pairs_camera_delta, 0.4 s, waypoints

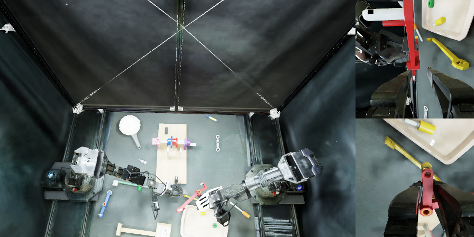R 114 388 1111, -29 41 87, -84 33 -43, 13. L 33 359 1109, 92 37 15, -30 41 86, 24. Camera 1249, 2 -43 -90

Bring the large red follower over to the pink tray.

R: position x=+0 y=+0 z=+0 grip=-13 | L: position x=-1 y=+1 z=-9 rotation rx=-0.5 ry=+1.1 rz=-0.3 grip=+1
